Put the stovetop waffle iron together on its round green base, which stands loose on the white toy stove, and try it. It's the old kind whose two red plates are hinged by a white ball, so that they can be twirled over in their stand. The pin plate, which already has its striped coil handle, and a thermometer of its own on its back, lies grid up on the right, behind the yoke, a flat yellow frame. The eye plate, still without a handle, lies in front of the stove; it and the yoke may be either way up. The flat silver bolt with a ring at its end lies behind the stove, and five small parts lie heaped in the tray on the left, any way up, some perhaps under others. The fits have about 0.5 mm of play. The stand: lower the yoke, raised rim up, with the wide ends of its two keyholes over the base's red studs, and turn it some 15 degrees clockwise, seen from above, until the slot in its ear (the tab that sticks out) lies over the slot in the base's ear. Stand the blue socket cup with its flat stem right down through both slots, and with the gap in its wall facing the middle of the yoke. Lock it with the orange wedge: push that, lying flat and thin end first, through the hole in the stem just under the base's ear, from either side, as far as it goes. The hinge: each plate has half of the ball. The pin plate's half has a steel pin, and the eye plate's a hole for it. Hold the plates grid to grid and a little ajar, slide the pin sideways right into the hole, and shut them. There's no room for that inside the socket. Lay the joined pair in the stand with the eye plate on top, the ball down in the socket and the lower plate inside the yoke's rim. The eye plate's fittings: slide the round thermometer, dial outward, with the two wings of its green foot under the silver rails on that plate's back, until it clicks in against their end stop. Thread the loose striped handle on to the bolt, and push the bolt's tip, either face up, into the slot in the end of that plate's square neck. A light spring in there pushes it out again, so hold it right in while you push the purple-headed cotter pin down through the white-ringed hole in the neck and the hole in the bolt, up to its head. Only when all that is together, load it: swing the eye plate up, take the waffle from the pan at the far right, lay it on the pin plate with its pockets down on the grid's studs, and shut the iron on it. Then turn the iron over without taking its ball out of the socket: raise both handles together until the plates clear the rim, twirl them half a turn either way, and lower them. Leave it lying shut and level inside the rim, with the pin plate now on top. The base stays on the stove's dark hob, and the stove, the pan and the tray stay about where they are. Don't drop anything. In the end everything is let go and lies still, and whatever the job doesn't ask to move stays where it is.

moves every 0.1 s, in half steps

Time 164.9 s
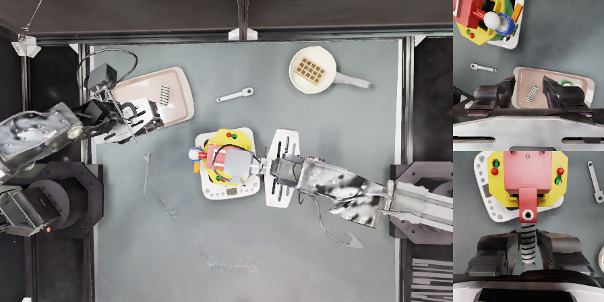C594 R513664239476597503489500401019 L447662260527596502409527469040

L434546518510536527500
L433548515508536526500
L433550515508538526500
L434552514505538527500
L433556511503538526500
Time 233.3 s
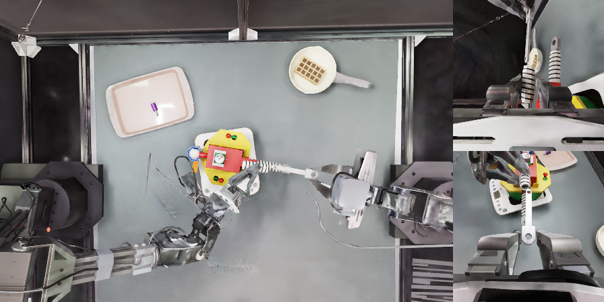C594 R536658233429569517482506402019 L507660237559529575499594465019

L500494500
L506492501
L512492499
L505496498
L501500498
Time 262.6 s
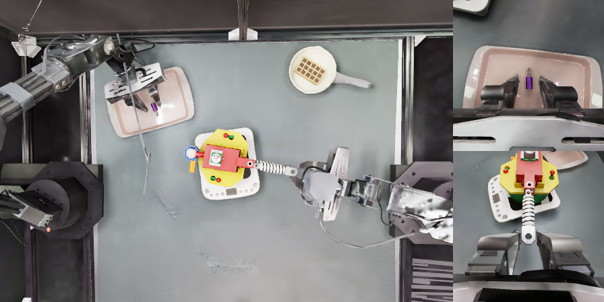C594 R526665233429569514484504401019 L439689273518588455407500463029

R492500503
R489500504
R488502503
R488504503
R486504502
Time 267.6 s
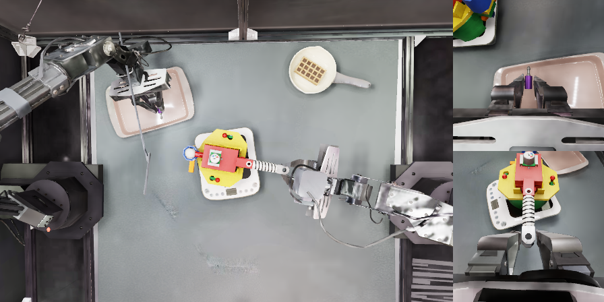C594 R521666234429569515483504401019 L447683270525585455403522488011

L558452494515534467490
L560452495518534466490
L559452492518534466490
L559452492518532466490
L560452490518532466490
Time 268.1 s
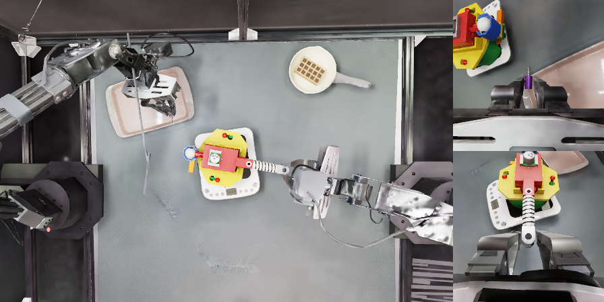C594 R521666234429569515483504401019 L456677268533583455411543515011

L558452489518532466490
L558452489518534466490
L557450487520534467490
L557450487520532465490
L556450484520532465490
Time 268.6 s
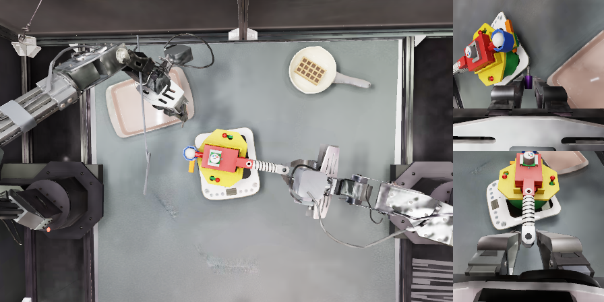C594 R521666234429569515483504401019 L465672264540580455429558541011

L556448484519532465490
L557448482520532465490
L557446482521532464490
L555446481521532464490
L553446480521530464490
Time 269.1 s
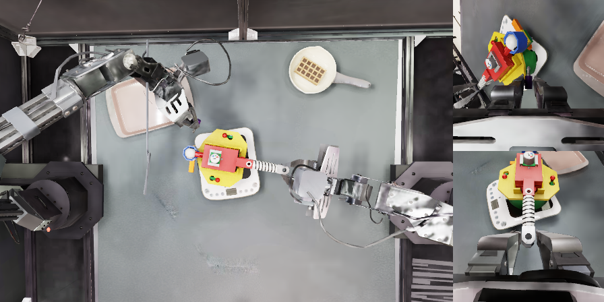C594 R521666234429569515483504401019 L474667260546576454456565562011

L553446480521530464490
L555446477521532464490
L553446476521530464490
L552444473522530462490
L549442474522530462490
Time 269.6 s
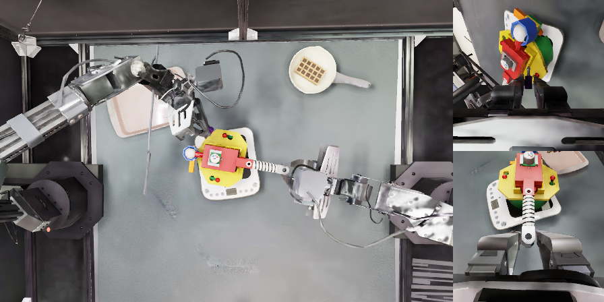C594 R521666234429569515483504401019 L482661255553570452488562578011

L550442472522530462490
L550442472522528462490
L548444472522528462490
L547442471522528462490
L547442469522528462490
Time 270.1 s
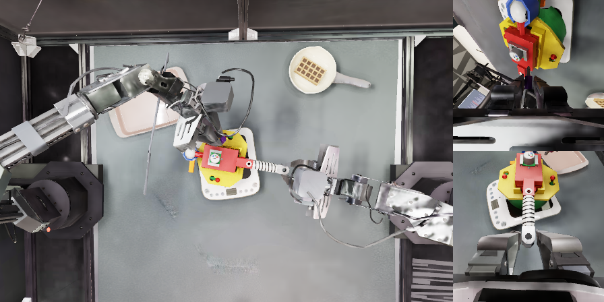C594 R521666234429569515483504401019 L490656249558564450519549585011

L546442468522528462490
L546442468525526461490
L544444467525526461490
L542444466523526460490
L543444465523526460490
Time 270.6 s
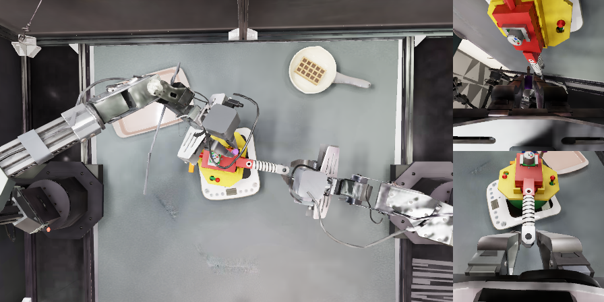C594 R521666234429569515483504401019 L497651243563558448546526585011

L541448464523524460490
L541452464522524462490
L537474468520520467490
L532490473514516474490
L522496481508510484490
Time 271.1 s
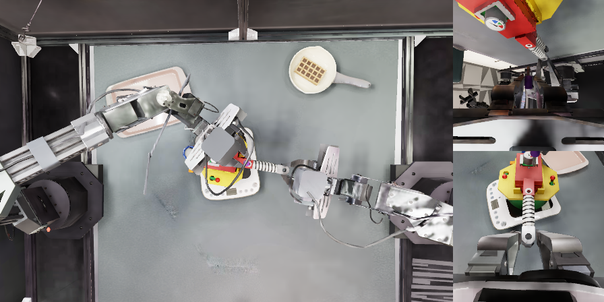C594 R521666234429569515483504401019 L503648238567552446562501578011

L515504487502506492490
L510508489498504495490
L508508493
L507506490
L504506491
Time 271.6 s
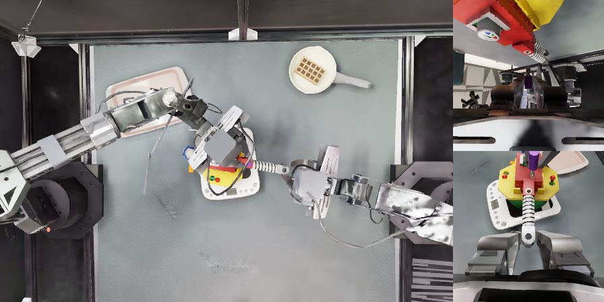C594 R521666234429569515483504401019 L504652237567551446563500577011

L506506492
L506506492
L506502492
L506496492
L504492491
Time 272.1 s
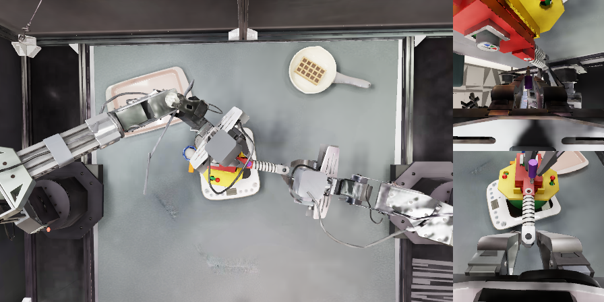C594 R521666234429569515483504401019 L504655237567551446563500577011

L504490491
L506490492
L505490494
L504490495
L502492496
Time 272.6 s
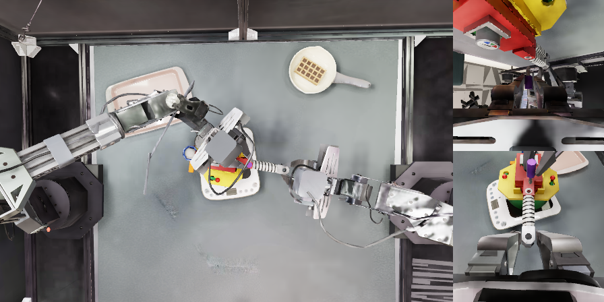C594 R521666234429569515483504401019 L504654236567550445563500577011

L503492499
L503496499
L502494501
L502496501
L501494503
L502496501
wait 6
L500504500
L500510500
L498516499
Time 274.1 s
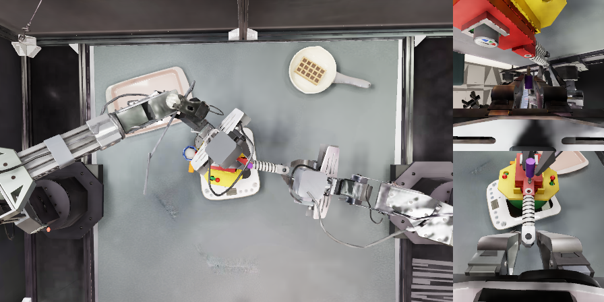C594 R521666234429569515483504401019 L504654236567549445564499577011

L498522499500498500490
L496526500
L493524497
L493524497497500505490
L494522495497500507490
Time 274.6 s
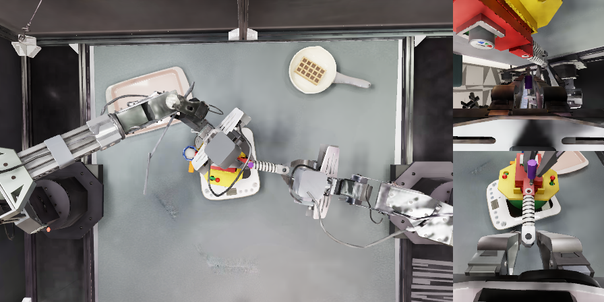C594 R521666234429569515483504401019 L505654236569549446564496577011

L494522495497500507490
L493522497497500507490
L493520497497500505490
L495518497
L496514498
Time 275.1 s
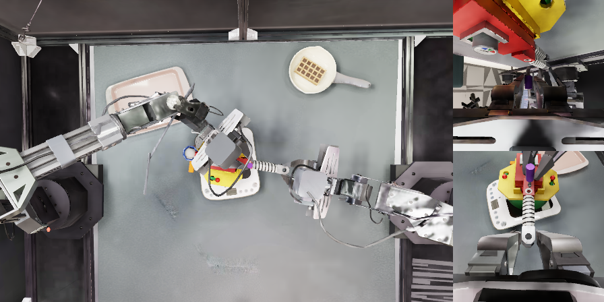C594 R521666234429569515483504401019 L504656236568550445564498577011

L498508499
hold
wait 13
L500504500
L498506499
L500508500
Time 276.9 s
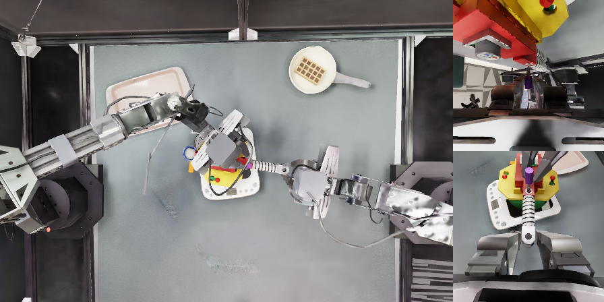C594 R521666234429569515483504401019 L504657236567550445564499577011

L502510501
L502510501
L502510501
L502510501
L502510501
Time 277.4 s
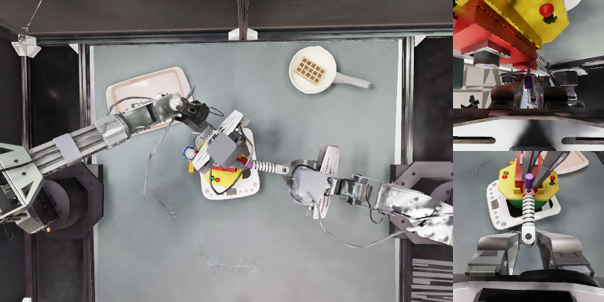C594 R521666234429569515483504401019 L504660236567550445564499577011

L502510501
L502508501
L500508500
L500508500
L500506500
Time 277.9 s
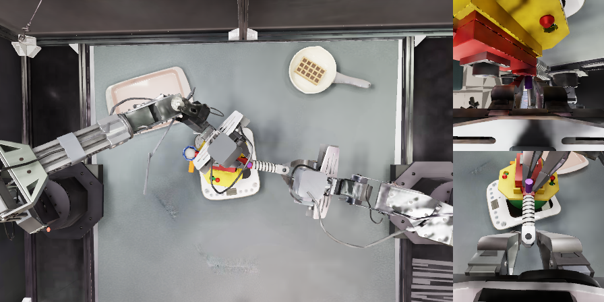C594 R521666234429569515483504401019 L504662236567550445563499577011

hold
hold
hold
hold
R501500498500500500516 L500500500500498500514
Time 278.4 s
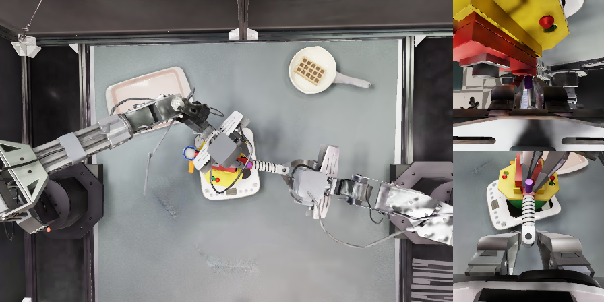C594 R521666234429569515484504401020 L504662236567550446563499577012

R501500498500500500516 L500500500500500500513
R501502498500500500513 L500498500500500500510
hold
hold
L502496501
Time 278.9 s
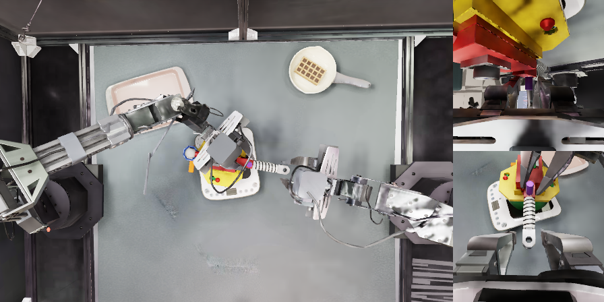C594 R521665234428568515484504401033 L504663236567550446563499578023

R514482498 L489476510
R527460495 L478456519
R533452520498508495507 L479438508497508505500
R534460546499512488507 L485432493496514514500
R521472549498512490500 L497444488499514513500
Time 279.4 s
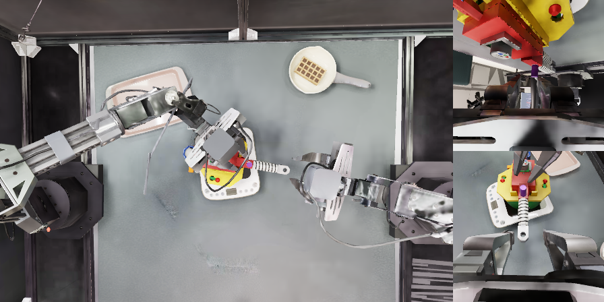C594 R526658237431571517481504402039 L500656236561553441567507574023

R517488563496516489505 L504458486503514512506
R512498574493518486505 L507468481504514515506
R511504586493520481500 L508470477504516520500
R509508566493516486500 L508478484504512515500
R511512562492512488500 L508488488506508516500
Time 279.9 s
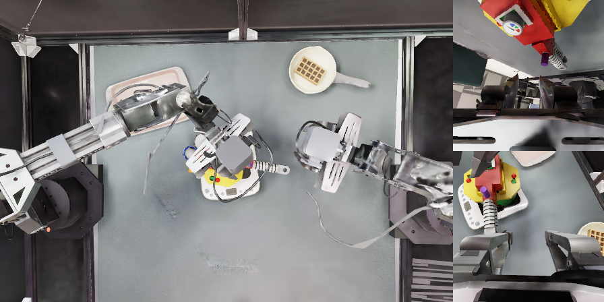C594 R529657251441578521470503405044 L500651232547561436571516568028

R512516569491512487500 L509492491506506520500
R518518585490516484500 L509492486507508523500
R515512564492514490500 L507494490506508516500
R516516560489512490507 L508494493509504515500
R518520566487510490507 L509494495511502518500
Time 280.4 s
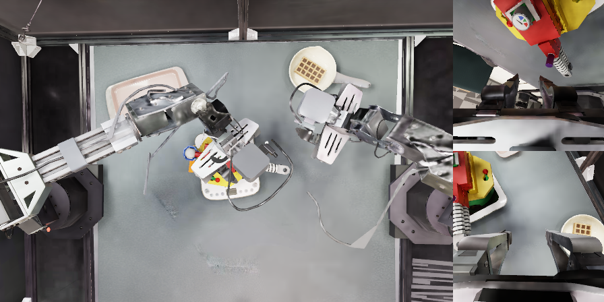C594 R531660265449584520463500407048 L500651230534570438570526567028

R524522582485514489500 L509494495511502523500
R520516562490512493500 L509494495509504515500
R521518556489510495505 L509496500511502514505
R522522561487508494500 L511496501514498517505
R531526576485512493500 L512496499515498520500
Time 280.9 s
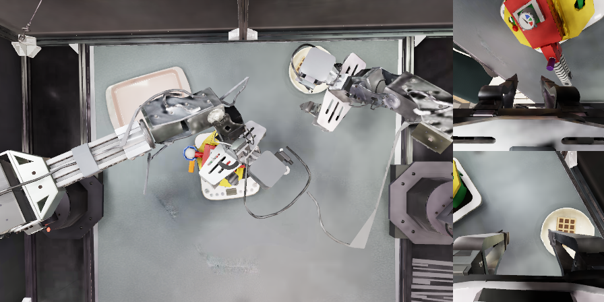C594 R536665279456588516456494411054 L501652230521580443565532569032

R526520558489510495500 L510494498511500514500
R526522554488508497500 L510496502512498512500
R525530556486508498500 L510496507516494514500
R534536569483510499500 L513496506518492517500
R528524553489508499500 L512494503515496511500
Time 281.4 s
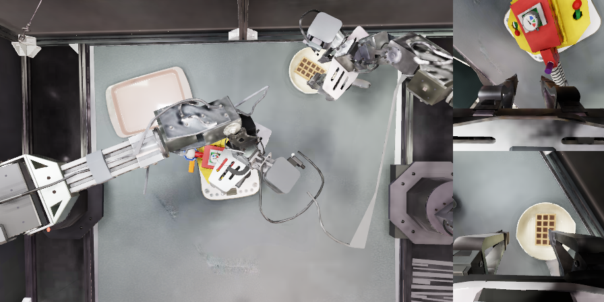C594 R542672292459591510449487415054 L501653230511587452557534575033

R524536540491506500500 L514494504518494513500
R515552534491504500500 L514498509522488519500
R514544526493504501500 L513494506520492514500
R513546519 L515494505522490515500
R506554511 L518494513527484517500
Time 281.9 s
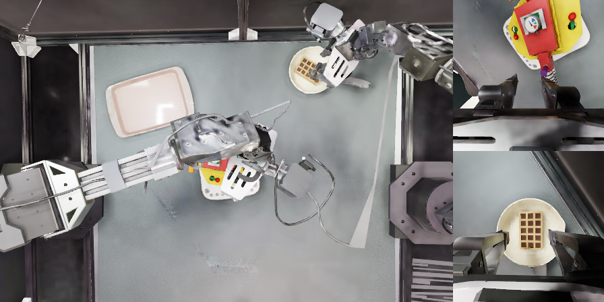C594 R544682297459591507448483416054 L503654232501594466545530584033

R505542503 L522496515532480517505
R508522497 L523496513534478516505
R511510496 L525496514536476512500
R510508493 L525496514537476510500
R510506493 L526502514536476508500
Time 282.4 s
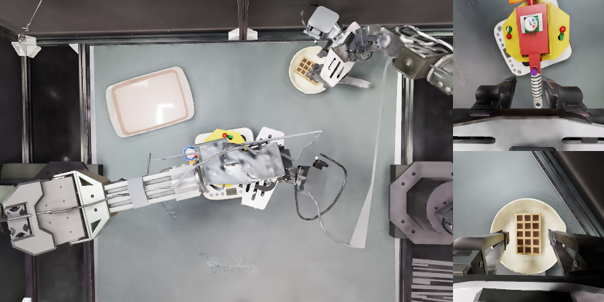C594 R543685298459591508448483417054 L506656235490599489525513596037

R511506496 L524510515534476507500
R508504497 L520514509523484502500
R505502498 L515512507512492499500
R503502497 L510508507506498496500
L511508505504498495500
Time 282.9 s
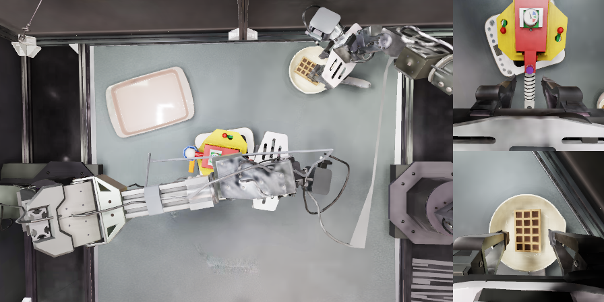C594 R545686297459591507447483417054 L508661236487599500516502599037

L507510503
L505514504
L504512502
L504508502503498499500
L504502502
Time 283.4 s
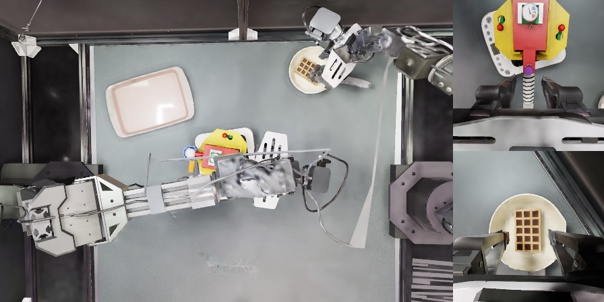C594 R545686297459591507447482417054 L509664236487599500515502599037

L504498502
L504496502
L503496503
L504496502
L505492503
L504494500
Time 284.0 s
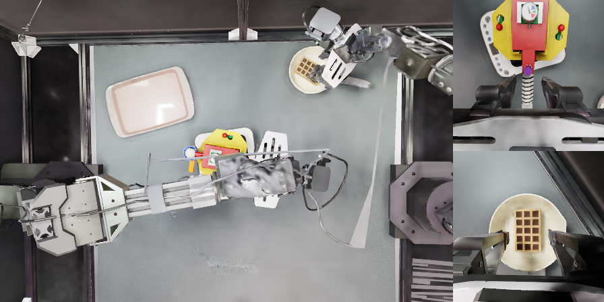C594 R545686297459591507447482417054 L509664236487599501515501599037

L503496499
L503496499
L503496499
L502496501
L502496501
L502496501
L502496501
L502496501
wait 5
R501512503 L500508500502502501500
R497522505501502498500 L501516498
R498522504 L500518496
R496520494 L498524495
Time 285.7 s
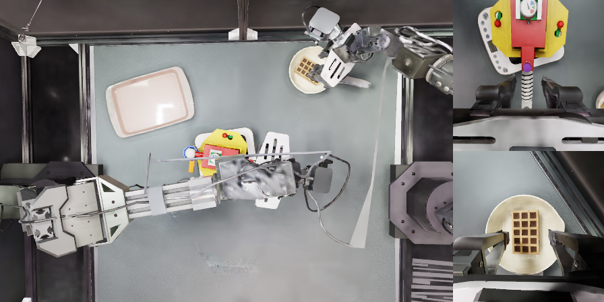C594 R545687298459591508447484417054 L510664236489599502515499599037

R495516491 L495532496
R494516489 L495530497
R491516485501500498500 L493524497
R491516482504500495500 L493518497
R491514485510500492500 L493518497
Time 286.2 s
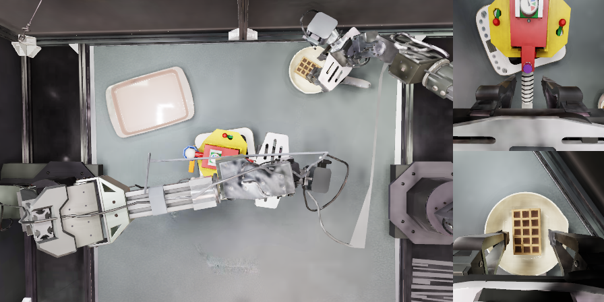C594 R544690297461591511446486417054 L510666236489599502516499599037

R493510490514498489500 L494516499
R494504495518498489500 L495514497
R495502497519498487500 L496512498
R493500497515498491500 L496512498
R494498499508496497500 L499508497
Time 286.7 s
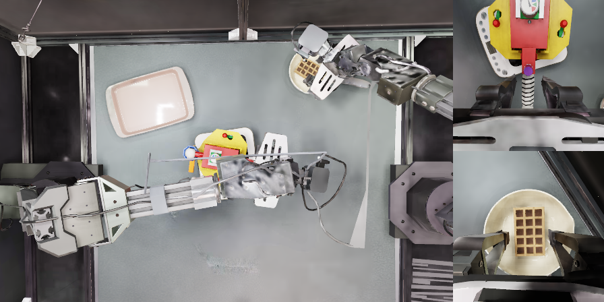C594 R544691296468593520445499416054 L509668236488599502516500599037

R499498502 L498504499
R502498505
R502498505
R500498504
R502498505503502499495 L500500500500502500495
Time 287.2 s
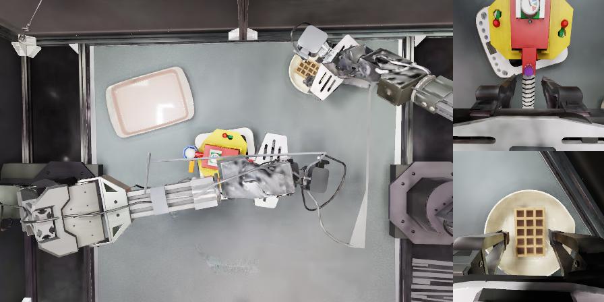C594 R544691296468593520446500416053 L509668236488599502516500599036

R501498503501502498495 L500500500500502500495
R498498504500500500490 L500500500500500500490
R498496504502500501490 L499500502500500500490
R496496505502500501490 L499500502500500500490
R497496505502500501490 L500500500500500500490
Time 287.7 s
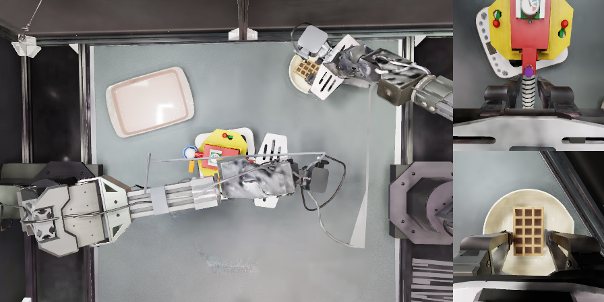C594 R544691296468593520446500416043 L509668236488599502516500599021

R498498504502500501495 L502498501500500500490
R497498501500500500495 L501500503500500500491
R497498501500500500495 L500500500500500500495
R499498502500500500505 L502498501500500500495
L500500500500500500495
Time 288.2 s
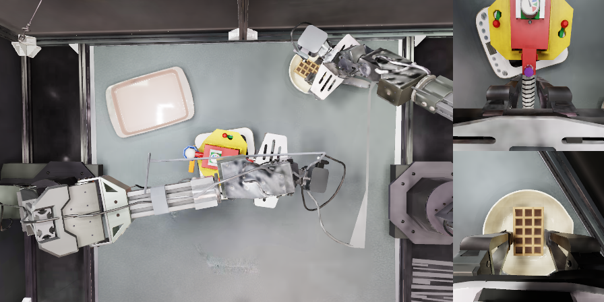C594 R544691296468593521446500416043 L509668236488599502516500599019

L500500500500500500505
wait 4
L501488503499500493500
L500478500496500485500
L495454502496500472500
L493434501494500460500
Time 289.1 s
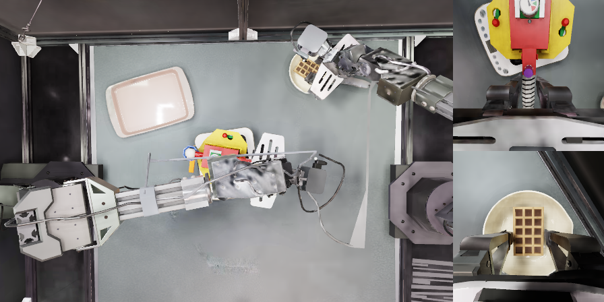C594 R544691296468593521446501416043 L509666235497600501517500599019

L488418503493498453500
L483416508491498452500
L477418511492496450500
L473424512491496452500
R498476499 L466428511491496452500
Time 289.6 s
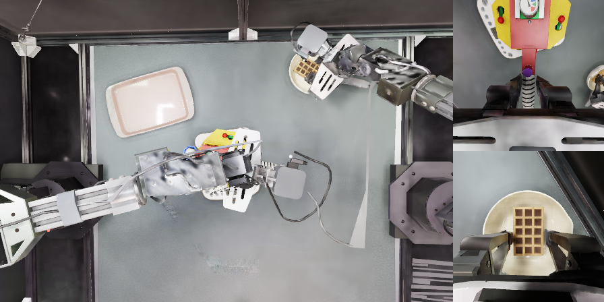C594 R544690296469593521446500416043 L505651236531595494518500598019

R499454497 L464432512491496452500
R485434495501498503500 L461440513492496455500
R471426491502494501500 L462444511493496457500
R468442488502492501500 L469460510493496468500
R454454476500488500500 L470468508494496471500
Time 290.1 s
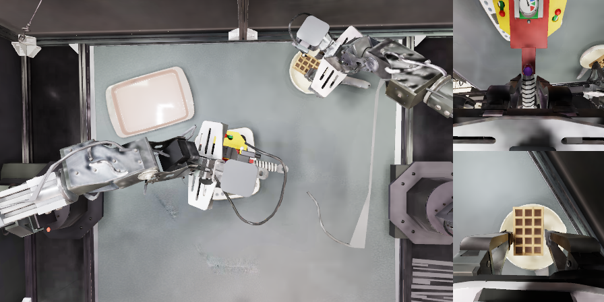C594 R540678295468592520448500415043 L498640237558581490519499598019

R442460469501486498500 L467472509494496471500
R433460465501484498500 L465470510492496470500
R428460460501482498500 L463470514492494470500
R429462458501484498500 L461474513490494469500
R432466457500484496500 L461476513490494469500
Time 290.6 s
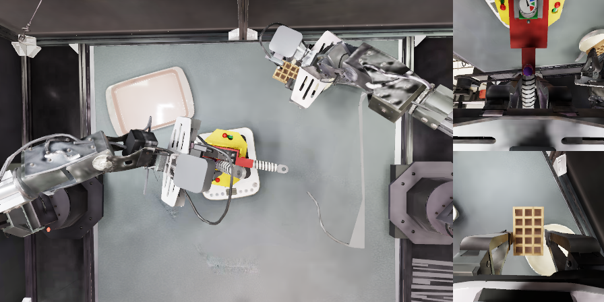C594 R526668288467593517457501410043 L490634238575565486520498598019

R433472454501484494500 L459478512490494469500
R435478450501484494500 L458480514490494469500
R437482446501484494500 L458484514490494469500
R437480445503486495500 L457488513487494470500
R440482444501486494500 L456490510487494470500
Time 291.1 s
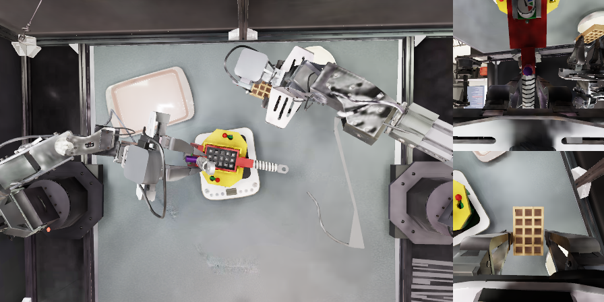C594 R513661278468594515466504406043 L481629240588545485519496598019

R441482442501486494500 L456490510487496470500
R443484438503486495500 L456494510487496470500
R445484437503488493500 L456498510486496469500
R446484435503488495500 L456498510485496471500
R448486432504488495500 L455500512487496470500
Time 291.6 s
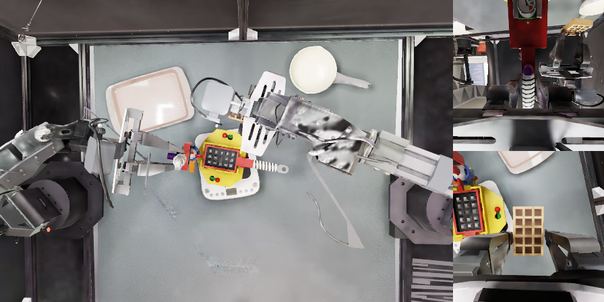C594 R501656265470594514474506404043 L472627242596523483518497598019

R450486433504488495500 L455502512487498470500
R450488431505488494500 L456504510487498470500
R454492428505490494500 L455510512486498469500
R456494424504490495500 L455512512486498469500
R457496425504490495500 L455514512487498470500
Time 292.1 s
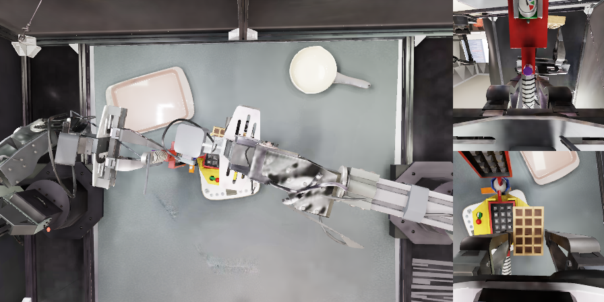C594 R491652250472595515481510402043 L462627243598499482518496598019

R472502450504492495500 L469510510490498480500
R479520464504494495500 L467514509488498479500
R484532473 L463518509489498475500
R484536473 L460518510488498473500
R487526476 L472514509489498482500
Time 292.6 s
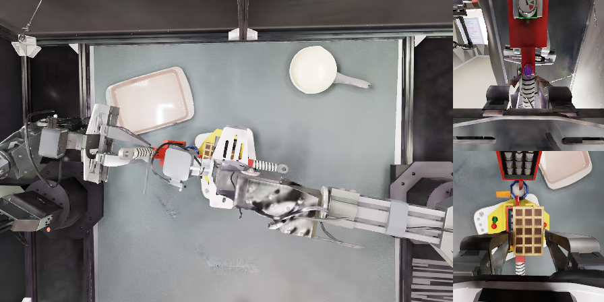C594 R487655243472595517483512402043 L455629244597482482518496598019

R494532484 L484510506489498490500
R500534491 L492508503493498497500
R503536495 L495508502494496499500
R503534495 L497506503494496499500
R503534495 L496506505494496499500
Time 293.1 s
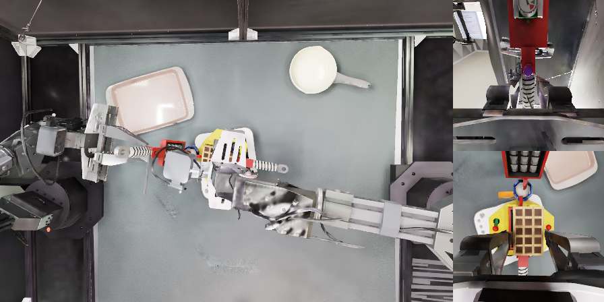C594 R486658242472594517483512402043 L454629245596479482518498598019

R503534495 L496508505494498499500
R503534495 L497506503
R504528495
R504522495
R504520495
